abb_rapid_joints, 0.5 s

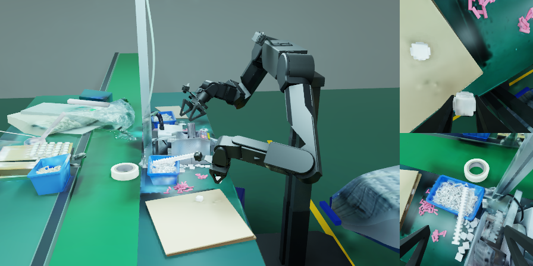R joints -17 39 41 -129 -32 -37 66, 377 -158 248, 66 28 -70, 33 -94 -6, 99. L joints 4 -41 -32 114 53 16 -77, 282 189 97, 5 -34 -94, -38 -87 30, 26. Camera 527 1781 877, -10 -93 -34, -99 11 0
T_ROB_R: MoveAbsJ [-17.3,38.7,41.2,-129.4,-32.4,-36.9,66.4], vmax, fine, tool0;
T_ROB_R: g_MoveTo 99.2;
T_ROB_L: MoveAbsJ [3.7,-40.5,-31.9,113.6,52.9,15.5,-76.9], vmax, fine, tool0;
T_ROB_L: g_MoveTo 26.5;

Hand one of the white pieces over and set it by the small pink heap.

T_ROB_R: MoveAbsJ [-11.1,41.4,44.9,-130.9,-38.0,-20.0,48.4], vmax, fine, tool0;
T_ROB_R: g_MoveTo 99.0;
T_ROB_L: MoveAbsJ [7.7,-38.3,-30.8,108.8,71.4,12.7,-74.4], vmax, fine, tool0;
T_ROB_L: g_MoveTo 14.7;
